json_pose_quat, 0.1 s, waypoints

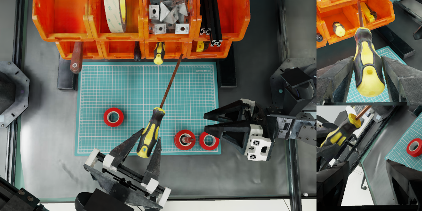R -111 -124 243, 14 98 -16, 60 -21 -77, 44. L -146 6 262, 85 -47 -24, -48 -88 -1, 31. Camera -146 -6 678, 16 -2 -99, -2 -100 2
{"right": {"position": [-0.111, -0.124, 0.243], "rotation": [0.595, -0.734, -0.200, -0.258], "gripper": 0.044}, "left": {"position": [-0.146, 0.006, 0.262], "rotation": [0.151, 0.762, -0.198, 0.598], "gripper": 0.031}}

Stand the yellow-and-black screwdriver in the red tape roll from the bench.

{"right": {"position": [-0.111, -0.104, 0.248], "rotation": [0.634, -0.731, -0.147, -0.205]}, "left": {"position": [-0.150, 0.010, 0.271], "rotation": [0.171, 0.736, -0.219, 0.617], "gripper": 0.000}}
